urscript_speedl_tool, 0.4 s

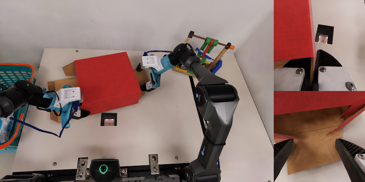R 87 672 434, -60 80 -1, -10 -6 99, 91. L -140 646 246, 64 77 9, 17 -3 -99, 4. Camera 711, 9 88 47, 99 -10 0

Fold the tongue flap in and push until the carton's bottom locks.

speedl(in_tool([-0.036, 0.017, -0.035, -0.02, 0.00, 0.00]), a=5) # right
rq_move(2) # right
speedl(in_tool([0.000, 0.000, 0.000, 0.00, 0.00, 0.00]), a=5) # left
rq_move(255) # left
